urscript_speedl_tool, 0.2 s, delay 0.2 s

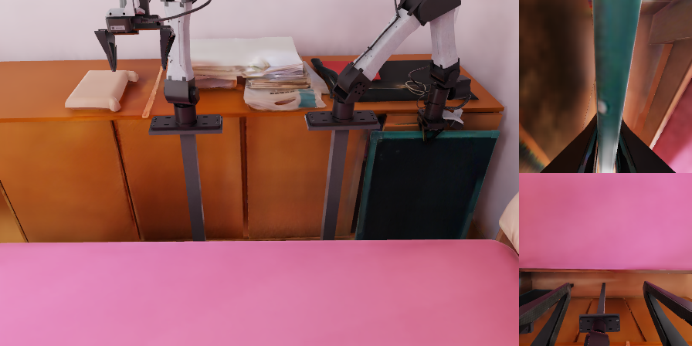R -244 351 845, 3 89 -46, -100 1 -4, 98. L 558 789 1253, -2 100 -3, 5 -3 -100, 21. Camera 855, 0 59 80, 100 0 0

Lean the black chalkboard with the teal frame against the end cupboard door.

speedl(in_tool([0.000, 0.000, 0.000, 0.00, 0.00, 0.00]), a=5) # right
rq_move(0) # right
speedl(in_tool([-0.002, -0.006, -0.023, 0.20, 0.01, 0.01]), a=5) # left
rq_move(179) # left
